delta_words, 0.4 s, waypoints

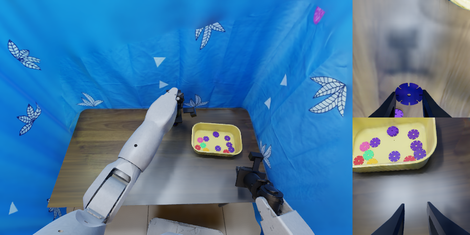R 271 728 209, -4 75 66, 99 14 -9, 27. L -8 773 461, 0 100 1, 9 1 -100, 30. Base. Head 10 58. Camera 844, 0 84 54, 100 0 0

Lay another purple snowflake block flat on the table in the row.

R right 0 open 2 L left 68 down 41 away 14 tipnear 1 close 6 B500500500
